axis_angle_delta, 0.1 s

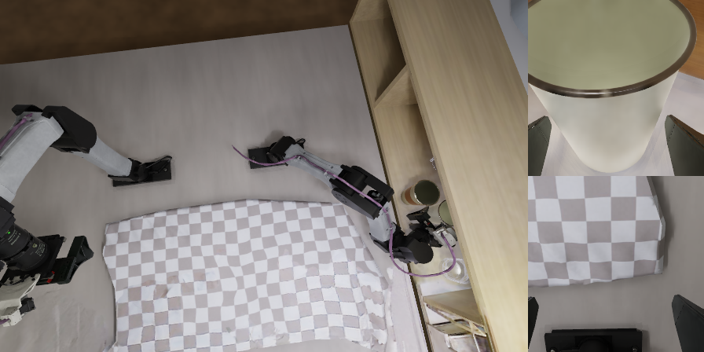R 273 -293 270, 47 0 -88, -1 -100 0, 87. L 301 737 26, -51 86 0, 86 51 -2, 74. Camera 284 163 907, -22 3 -97, 13 99 0

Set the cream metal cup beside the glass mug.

right position: 0.0 0.0 0.0; rotation: 0.31 -0.94 -0.11 0.1
left position: -0.3 0.8 -0.1; rotation: 0.27 -0.30 0.91 0.2; gripper: 7.4
